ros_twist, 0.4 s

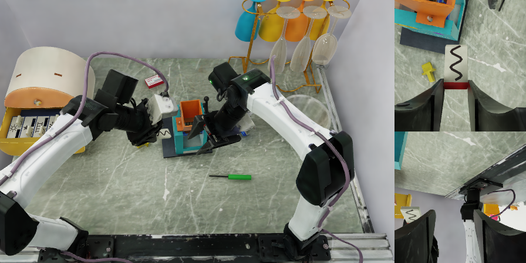R 242 -31 202, -12 41 -90, -89 -44 -8, 46. L 267 92 212, 28 -62 -73, -94 -33 -8, 27. Camera -180 3 960, 52 -4 -85, -2 -100 3

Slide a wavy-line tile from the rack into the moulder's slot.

right_twist: {linear: {x: -0.006, y: -0.185, z: -0.199}, angular: {x: -0.26, y: 0.07, z: -0.57}}
right_gripper: {position: 0.045}
left_twist: {linear: {x: 0.228, y: 0.061, z: -0.126}, angular: {x: -0.66, y: -0.04, z: -0.22}}
left_gripper: {position: 0.000}
